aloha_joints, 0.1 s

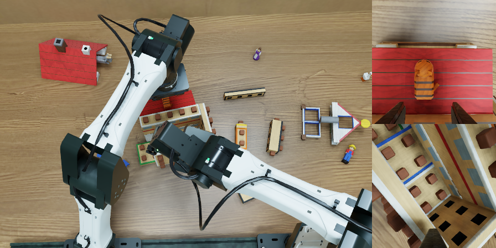R joints 58 91 72 -50 21 -19, 249 18 166, 48 8 -88, 84 -33 43, 0. L joints -26 120 116 -80 -3 -37, 387 74 170, 13 1 -99, 20 -98 2, 33. Camera 34 36 906, 34 -1 -94, -3 -100 0
[-0.446, 2.087, 2.017, -1.391, -0.061, -0.654, 0.36, 1.006, 1.585, 1.256, -0.868, 0.371, -0.327, 0.00]

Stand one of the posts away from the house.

[-0.400, 2.010, 1.980, -1.416, -0.083, -0.618, 0.37, 0.968, 1.503, 1.364, -0.977, 0.322, -0.286, 0.00]
